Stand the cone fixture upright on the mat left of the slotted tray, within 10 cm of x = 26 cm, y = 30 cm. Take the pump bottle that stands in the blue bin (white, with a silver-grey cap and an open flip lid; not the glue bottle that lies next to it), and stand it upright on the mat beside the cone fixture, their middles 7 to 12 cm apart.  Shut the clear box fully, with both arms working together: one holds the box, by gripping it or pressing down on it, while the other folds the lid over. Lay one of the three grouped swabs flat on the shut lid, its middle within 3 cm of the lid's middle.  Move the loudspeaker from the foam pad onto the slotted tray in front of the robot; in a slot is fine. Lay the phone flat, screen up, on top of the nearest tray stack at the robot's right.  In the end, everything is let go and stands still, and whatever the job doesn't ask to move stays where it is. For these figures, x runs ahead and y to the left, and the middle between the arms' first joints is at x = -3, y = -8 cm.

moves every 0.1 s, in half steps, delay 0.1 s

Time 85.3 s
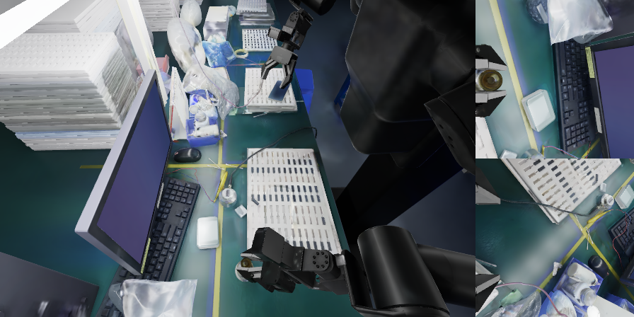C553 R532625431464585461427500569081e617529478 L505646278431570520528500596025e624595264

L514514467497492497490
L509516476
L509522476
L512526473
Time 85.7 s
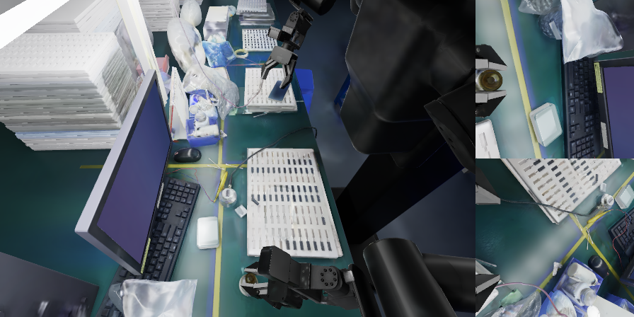C553 R532625431464585461427500569081e617529478 L507649271431570517524500597025e627594265

L508516483
L505514486
L504514487
L507516487
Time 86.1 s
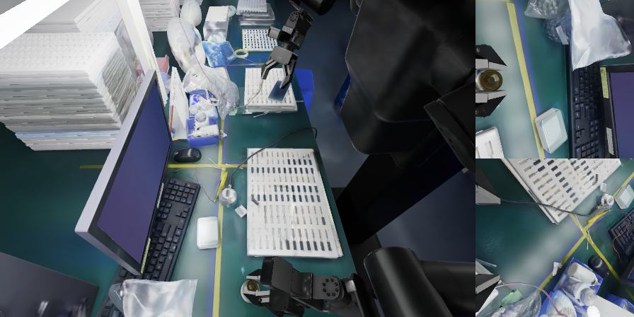C553 R532625431464585461427500569081e617529478 L508652268431570517523500597025e627593265

L505514491
L505514491
L505514491
L505514491
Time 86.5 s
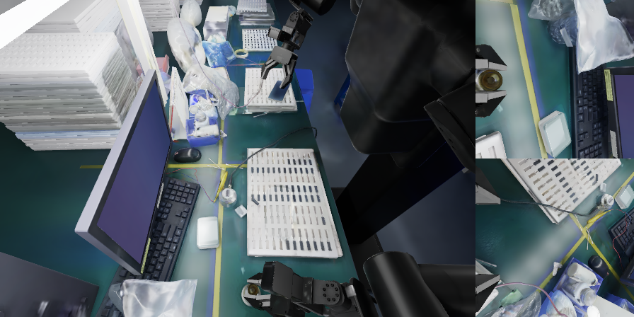C553 R532625431464585461427500569081e617529478 L508654267431570516523500597025e627593265

L504510493
L504506496
L503504497
L503504497
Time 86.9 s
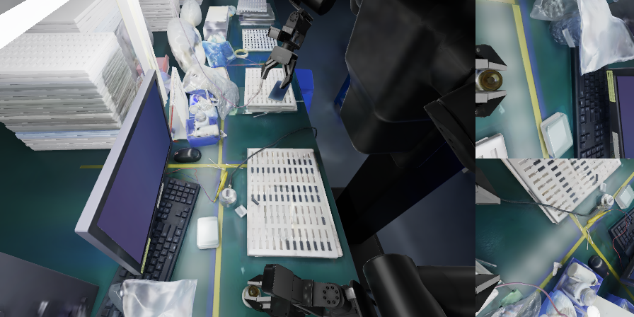C553 R532625431464585461427500569081e617529478 L509655266431570517523500597025e627593265

L503504497
L503504497
L503504497
L503502497
L503502497
L503502497
L503502497
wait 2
L501502499501498499521
L501502499501498499521
L500500500500500500518
L497500503501500501505
hold
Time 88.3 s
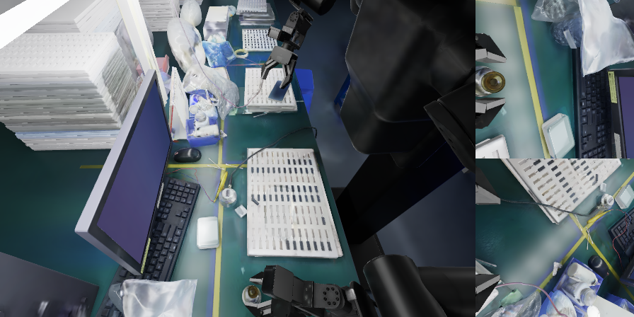C553 R532625431464585461427500569081e617529478 L509655266431571516523501597043e627593265

hold
hold
L518478498
L537458493
L542454493
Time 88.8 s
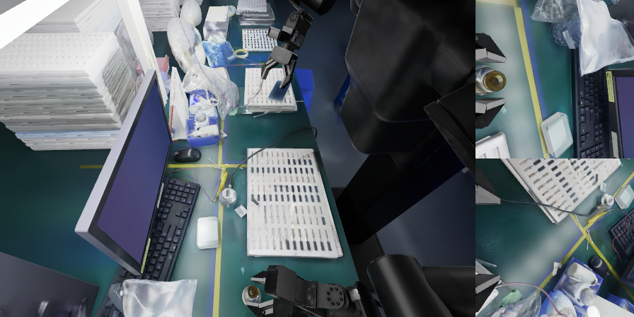C553 R532625431464585461427500569081e617529478 L511653265431570517523500597044e629591265

L538462497
L520476516498500496500
L507488531497500494500
L491496554498502496500
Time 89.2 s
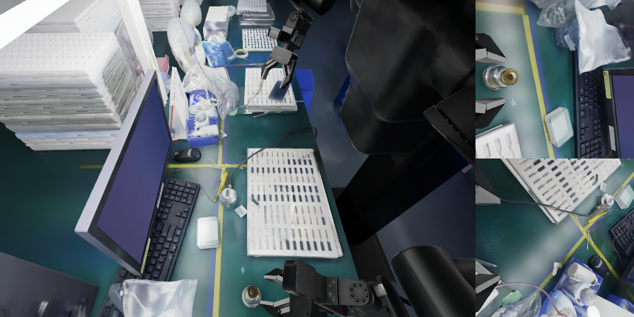C553 R532625431464585461427500569081e617529478 L517647267432572515522500597044e634587267

L484504570500504494500
L483504566500504494500
L480502566500504494500
L480502571498502493500
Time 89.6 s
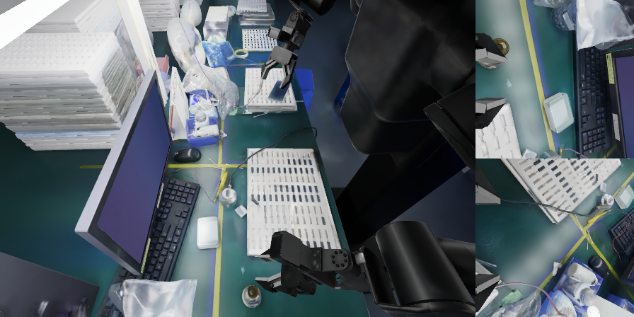C553 R532625431464585461427500569081e617529478 L515648278436575515523500597044e630592267

L477502577497504494500
L483498550
L485500549500502497500
L485506557498500493500
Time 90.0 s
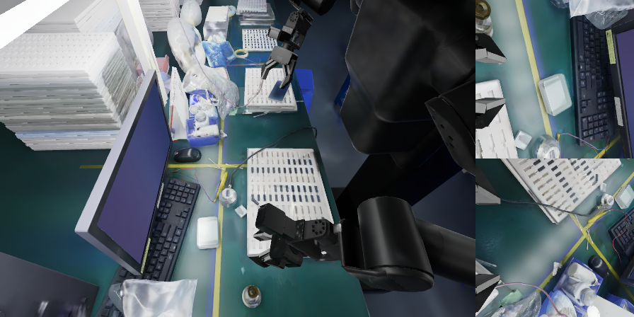C553 R532625431464585461427500569081e617529478 L512649290440578515525501597044e622599269

L477502577501502496500
L483498550
L485500549500502497500
L485506557497502494500
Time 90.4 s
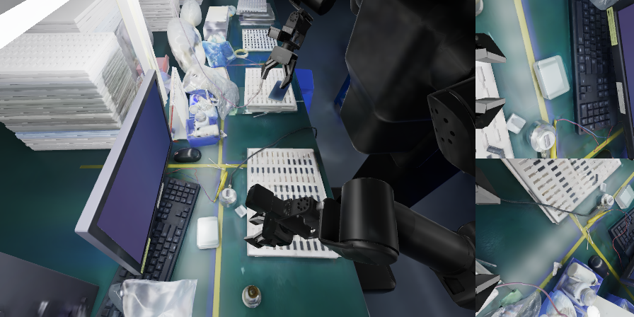C553 R532625431464585461427500569081e617529478 L509650301442580515525500597044e615606274

L479502576500504494500e438538540
L486502544
L483502544498502496500
L485508557498500493500
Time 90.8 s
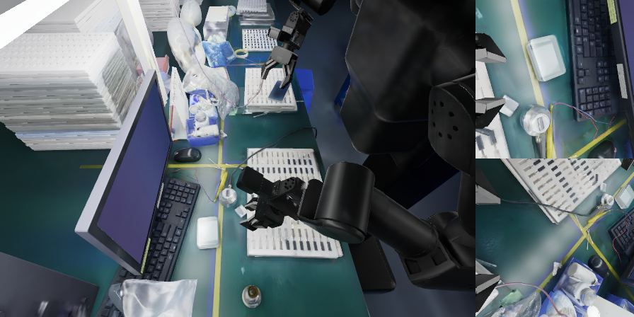C553 R532625431464585461427500569081e617529478 L507651312446583514526501596044e605612281

L479504579501502493500
L487504543e450508492
L483506539497500494500
L481508553496500493500
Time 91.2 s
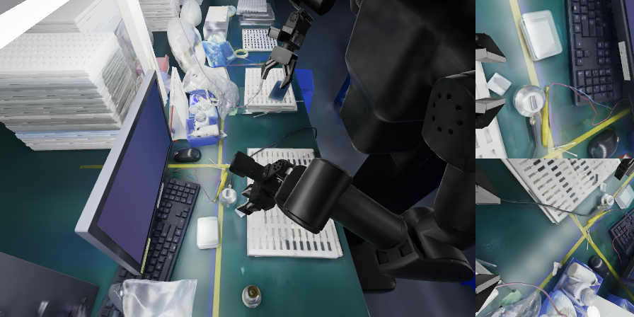C553 R532625431464585461427500569081e617529478 L504652323450586514526500596044e595616286

L482508576500504492500
L486506544
L489506544498502496500
L485510557497500494500e463504540
